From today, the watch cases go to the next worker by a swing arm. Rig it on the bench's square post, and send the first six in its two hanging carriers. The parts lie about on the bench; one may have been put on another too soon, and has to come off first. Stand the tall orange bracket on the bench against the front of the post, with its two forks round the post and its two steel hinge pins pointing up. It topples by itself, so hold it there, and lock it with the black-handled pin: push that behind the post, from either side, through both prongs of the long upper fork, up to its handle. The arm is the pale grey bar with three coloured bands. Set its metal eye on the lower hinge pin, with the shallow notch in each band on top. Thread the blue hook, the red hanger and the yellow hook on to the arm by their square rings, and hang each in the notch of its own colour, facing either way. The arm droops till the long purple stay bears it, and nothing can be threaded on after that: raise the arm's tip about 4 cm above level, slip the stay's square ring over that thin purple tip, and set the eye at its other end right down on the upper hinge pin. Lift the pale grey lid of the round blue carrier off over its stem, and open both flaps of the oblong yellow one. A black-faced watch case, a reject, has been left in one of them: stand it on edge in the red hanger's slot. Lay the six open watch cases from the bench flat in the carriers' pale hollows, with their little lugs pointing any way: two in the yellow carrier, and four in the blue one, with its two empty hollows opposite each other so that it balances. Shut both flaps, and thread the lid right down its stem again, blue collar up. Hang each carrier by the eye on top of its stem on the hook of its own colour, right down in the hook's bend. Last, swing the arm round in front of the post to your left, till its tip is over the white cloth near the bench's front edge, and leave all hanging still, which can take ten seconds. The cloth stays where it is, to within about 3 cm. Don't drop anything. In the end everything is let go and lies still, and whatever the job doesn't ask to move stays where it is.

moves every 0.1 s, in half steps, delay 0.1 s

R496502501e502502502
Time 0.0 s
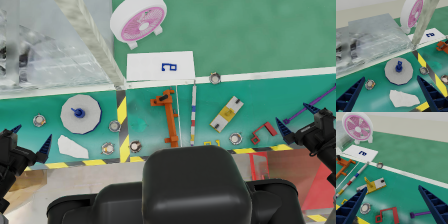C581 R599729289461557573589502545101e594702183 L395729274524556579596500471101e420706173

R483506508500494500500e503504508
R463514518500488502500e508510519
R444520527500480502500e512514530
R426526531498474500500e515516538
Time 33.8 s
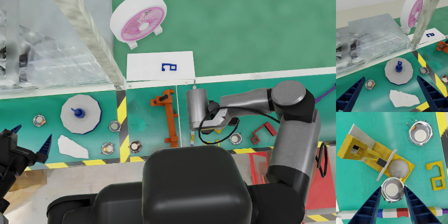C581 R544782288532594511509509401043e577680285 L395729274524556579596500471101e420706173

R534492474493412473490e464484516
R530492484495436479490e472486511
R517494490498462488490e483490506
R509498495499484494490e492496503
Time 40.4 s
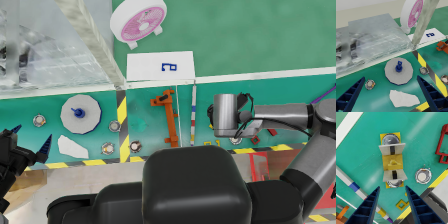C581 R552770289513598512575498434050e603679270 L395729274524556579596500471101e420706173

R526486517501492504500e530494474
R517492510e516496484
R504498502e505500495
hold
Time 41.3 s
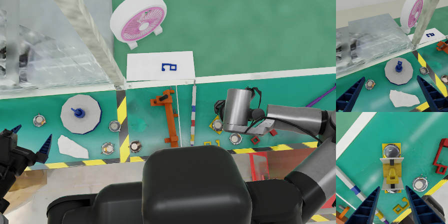C581 R556768291511599513577500436046e608678266 L395729274524556579596500471101e420706173

R502526500500500500489
R504526501e492486515
R504528501e489480521
R509522507
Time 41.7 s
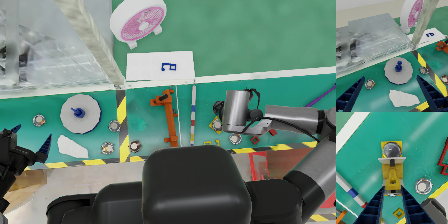C581 R556774291510599513577500436030e607679267 L395729274524556579596500471101e420706173

R499514496
R484508484
R479506475e481490524
R479506473e478484527
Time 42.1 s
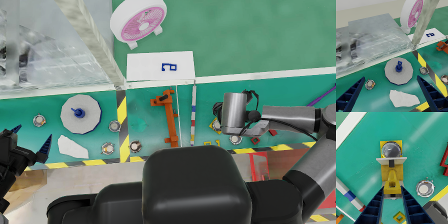C581 R555777290511599513576500436030e605679269 L395729274524556579596500471101e420706173

R480504479
R478504479
R484514482
R488524484e480502516
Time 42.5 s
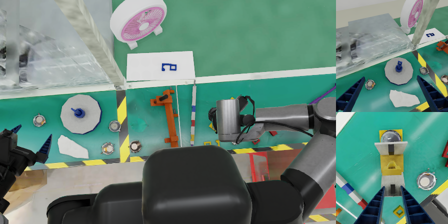C581 R552778286511598514577500436030e602678272 L395729274524556579596500471101e420706173

R492528487e478500517
R493524493
R491524491
R491524489
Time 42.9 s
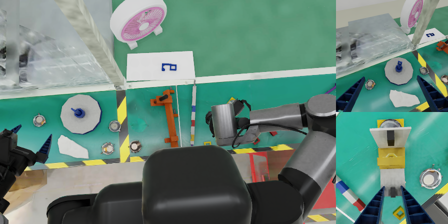C581 R550783284511598513577500436030e599679274 L395729274524556579596500471101e420706173

R495516491
R499506496
Re493494507
Re493492507
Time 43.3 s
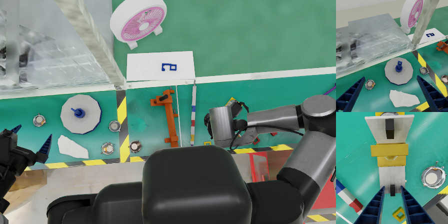C581 R549785283511599513577500436030e598681274 L395729274524556579596500471101e420706173

hold
R498458500
R498414500
R497436508
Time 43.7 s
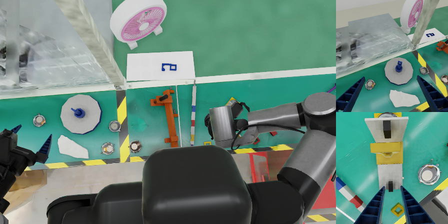C581 R549780281511599512577499436030e598678275 L395729274524556579596500471101e420706173

R497480508
hold
hold
L503506506500502500500e496502503
L509520521500510498500e486504516
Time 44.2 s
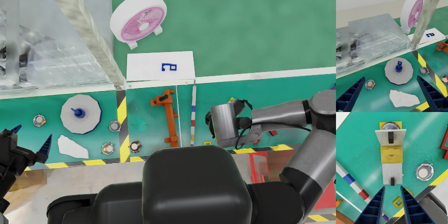C581 R549775282511599513577500436030e599674276 L396729274524556579596500471101e419706174

L519540541501520496500e471508535
L531560556501528494500e461512552
L540578566499532494500e455510565
L546592564496536498500e452506573
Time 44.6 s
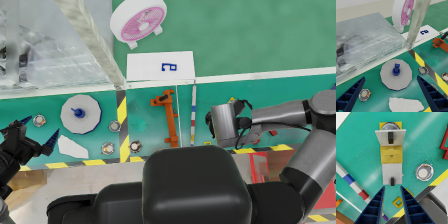C581 R549774282511599513577500436030e599674276 L400739282537556574590498456101e413707181

L546600554494540503500e452500579
L539604541491538507500e453494581
L527600528489534511500e458490577
L513592512486532514500e465486570
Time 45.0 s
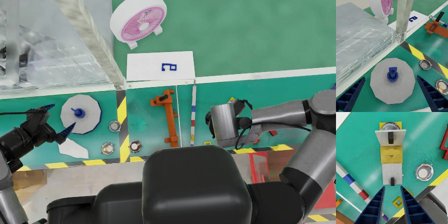C581 R549774282511599513577500436030e599674276 L408762293554562557573499431101e403707198

L498576502488526515500e470484559
L490556497490518513500e479486542
L491532495495512509500e489492525
L496512499499506504500e495496509
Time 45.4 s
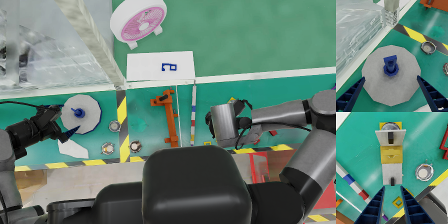C581 R549774282511599513577500436030e599674276 L407774292556570545563500422101e399704207

hold
hold
hold
hold
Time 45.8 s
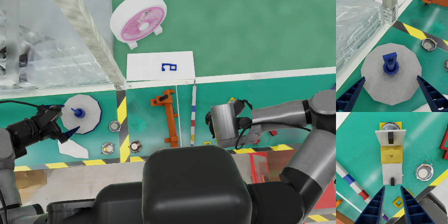C581 R549774282511599513577500436030e599674276 L407775292556570544562500421101e398704207

L502502498498496500500e505504493
L508506497498486500500e515514474
L513506494500474500500e531524449
L509500489500468500500e540526439
L499494490502468500500e540520443
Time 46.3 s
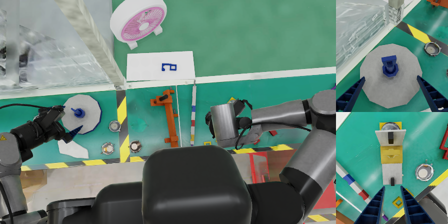C581 R549774282511599513577500436030e599674276 L409776292550571550571499430101e402707202

L493492493502476500500e527512461
L495496493500490500500e512504483
hold
hold
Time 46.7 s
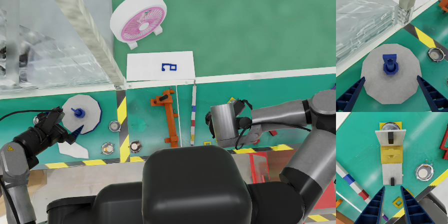C581 R549774282511599513577500436030e599674276 L408775291543570557580500440101e407709195

hold
hold
L505510507500500500460
L510518513500500500460
L514518516500500500469
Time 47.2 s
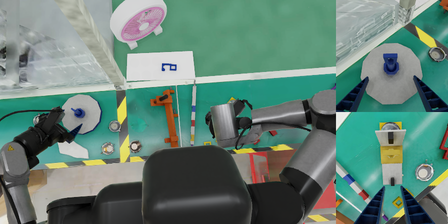C581 R549774282511599513577500436030e599674276 L409776291543571557580500440078e407710196

L514518516500500500488
L514520518
L514520518
L514520518
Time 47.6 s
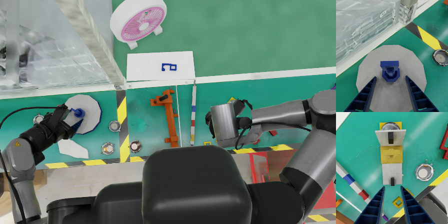C581 R549774282511599513577500436030e599674276 L411780295542571557580500440056e408712199

L514520518
L514518516
L509510509500500500460
L504504502500500500460
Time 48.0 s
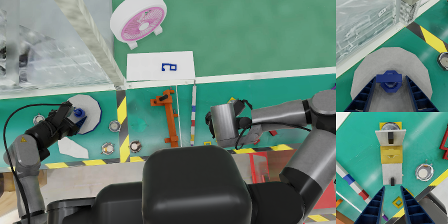C581 R549774282511599513577500436030e599674276 L413783297542571557580500440049e410714202

L500500502500500500460
L502500502500500500465
L502500502500500500464
L502500500500500500464
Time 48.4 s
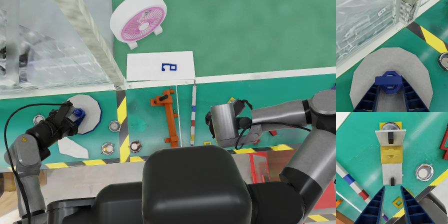C581 R549774282511599513577500436030e599674276 L413783298542571557580500440036e410714202

L502484500
L502468502
L498460502
L496458499
L496458499
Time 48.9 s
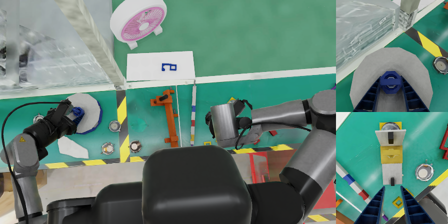C581 R549774282511599513577500436030e599674276 L414777298543571557580499440036e408712200

L498460500
L498460500
L498458500
L498458502
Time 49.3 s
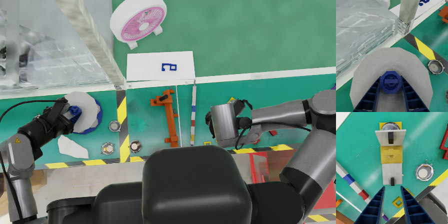C581 R549774282511599513577500436030e599674276 L414769298542571557580500440036e406710198

L500458500
L500458500
L498458500
L498446502
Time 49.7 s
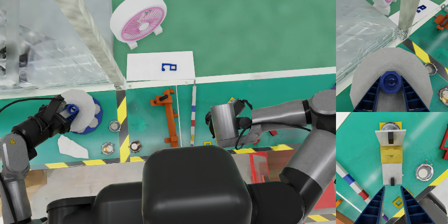C581 R549774282511599513577500436030e599674276 L414760298542571557580500440036e403707197

L500432502
L500426502
L498426500
L498456500e476470495
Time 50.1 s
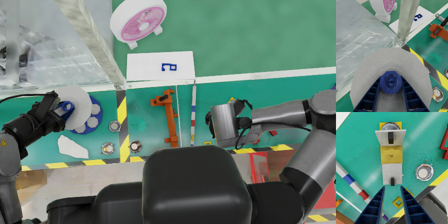C581 R549774282511599513577500436030e599674276 L414747298543571556580499440036e400703197

L498486502e487482494
hold
hold
hold
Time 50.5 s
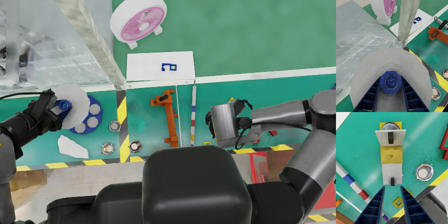C581 R549774282511599513577500436030e599674276 L413743298542571557580500440036e398701196

L471510506502488498490e509508493
L392538512507452495490e531526476
L292582490509410493490e558544457
L234628418503386494490e580550446
L243656334494384497490e590546445
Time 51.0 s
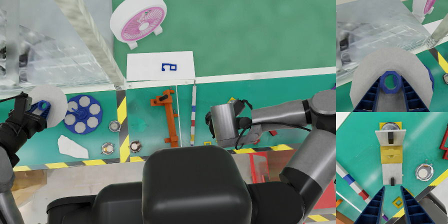C581 R549774282511599513577500436030e599674276 L384755297515567573598499481036e405706191

L362596380494434497490e555524467
L409584374492450499490e543516475
L420568387494454503490e539514481
L462550419494472499490e526506485
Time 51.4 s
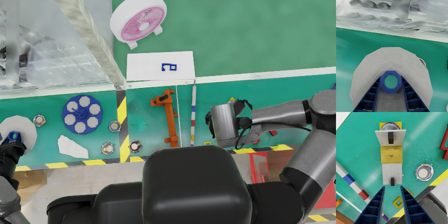C581 R549774282511599513577500436030e599674276 L352777270477570568594499533036e417712184

L492504487
L498496502
hold
hold
